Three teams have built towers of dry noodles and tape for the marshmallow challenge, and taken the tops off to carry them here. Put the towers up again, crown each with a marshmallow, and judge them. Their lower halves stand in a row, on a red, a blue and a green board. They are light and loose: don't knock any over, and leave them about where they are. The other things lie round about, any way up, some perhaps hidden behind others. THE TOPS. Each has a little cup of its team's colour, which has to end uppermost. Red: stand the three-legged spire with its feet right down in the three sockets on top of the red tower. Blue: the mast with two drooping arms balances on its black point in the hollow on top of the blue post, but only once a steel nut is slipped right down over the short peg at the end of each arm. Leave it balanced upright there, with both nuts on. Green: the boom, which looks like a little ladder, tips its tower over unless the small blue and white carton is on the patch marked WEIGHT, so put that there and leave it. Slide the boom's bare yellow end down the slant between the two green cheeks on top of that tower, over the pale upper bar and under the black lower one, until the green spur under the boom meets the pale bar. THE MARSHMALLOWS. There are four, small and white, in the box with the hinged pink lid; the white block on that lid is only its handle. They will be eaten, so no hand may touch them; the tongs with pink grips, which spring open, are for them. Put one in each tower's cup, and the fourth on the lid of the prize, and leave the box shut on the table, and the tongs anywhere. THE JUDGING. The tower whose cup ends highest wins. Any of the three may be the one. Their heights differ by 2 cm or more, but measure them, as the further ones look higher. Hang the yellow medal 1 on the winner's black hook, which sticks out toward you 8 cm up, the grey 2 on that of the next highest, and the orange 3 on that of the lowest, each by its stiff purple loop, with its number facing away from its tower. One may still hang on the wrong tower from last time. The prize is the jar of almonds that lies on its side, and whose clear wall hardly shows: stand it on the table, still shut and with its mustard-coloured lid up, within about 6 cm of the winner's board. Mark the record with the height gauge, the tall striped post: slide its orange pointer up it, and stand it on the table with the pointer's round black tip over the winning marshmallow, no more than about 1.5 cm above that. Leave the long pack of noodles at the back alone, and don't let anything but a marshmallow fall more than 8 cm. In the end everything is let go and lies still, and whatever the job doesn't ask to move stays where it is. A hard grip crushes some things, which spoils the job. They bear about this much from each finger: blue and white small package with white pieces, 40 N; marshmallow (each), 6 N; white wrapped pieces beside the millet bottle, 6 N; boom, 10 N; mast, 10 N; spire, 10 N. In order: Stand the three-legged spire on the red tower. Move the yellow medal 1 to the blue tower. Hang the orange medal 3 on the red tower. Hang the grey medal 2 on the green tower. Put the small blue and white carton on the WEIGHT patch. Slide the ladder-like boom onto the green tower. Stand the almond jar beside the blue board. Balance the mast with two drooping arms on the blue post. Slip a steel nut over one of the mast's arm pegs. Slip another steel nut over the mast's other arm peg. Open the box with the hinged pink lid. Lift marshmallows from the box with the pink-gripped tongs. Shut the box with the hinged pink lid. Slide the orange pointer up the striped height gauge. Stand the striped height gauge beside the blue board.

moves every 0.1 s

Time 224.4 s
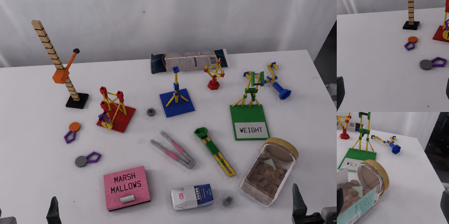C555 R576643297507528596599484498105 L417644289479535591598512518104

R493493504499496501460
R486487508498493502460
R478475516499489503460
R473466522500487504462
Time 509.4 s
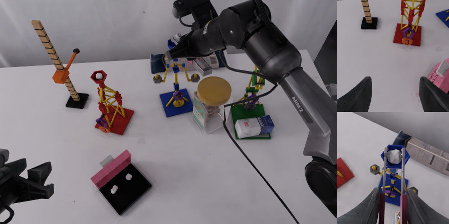C555 R506610368465574558587502550027 L425629305513560579599500484047

R501496501
R501497500
R501498500
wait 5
R499502501
R498505503
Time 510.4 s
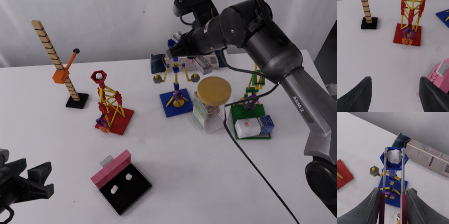C555 R506609369465573559587502550027 L425629305513560579599500484047

R498505503499500499500
R498509504
R497512504
R498512502
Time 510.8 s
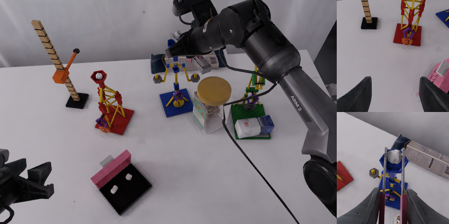C555 R506610370465573559587502550027 L425629305513560579599500484047

R498511503
R497512503
R497512503
R498510502
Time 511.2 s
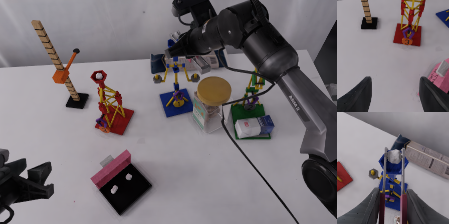C555 R505610370465573559587502550027 L425629305513560579599500484047

R498510501
R498510500
R498510500
R498510500
R498509500
R498509500
R499508500
R499507500
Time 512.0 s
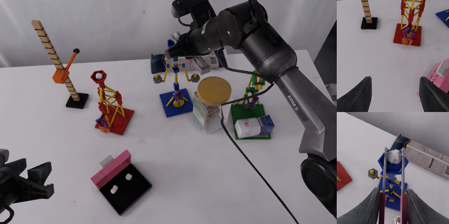C555 R505611371465573559587501550027 L425629305513560579599500484047

R498507499
R498507499
R498507500
R499506500
R499505500
R498505500
R498505499
R498505499
R499505500
R499505500
R498505499
R498505499
R498505499
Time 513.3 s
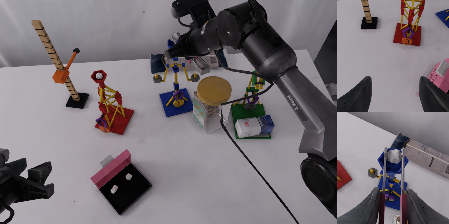C555 R505612371465573559587501550027 L425629305513560579599500484047

R499505500499500499514
R499505500499500499508
R499505500
R498505499
